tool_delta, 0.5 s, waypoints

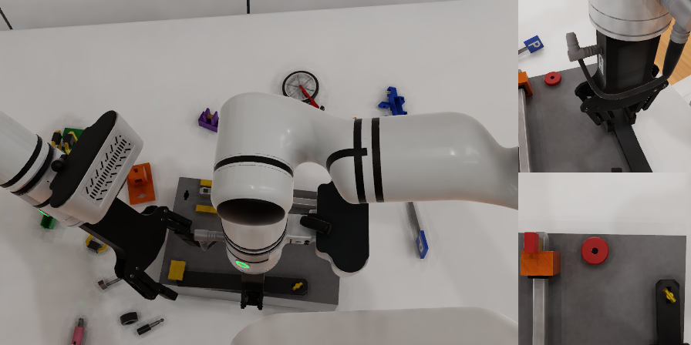R -6 691 177, -1 100 0, -7 0 -100, 20. L -95 649 186, 59 77 -24, -38 1 -92, 62. Camera 753, 0 91 43, 100 0 0

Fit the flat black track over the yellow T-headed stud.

R500498500500500507480 L500500500500500500501
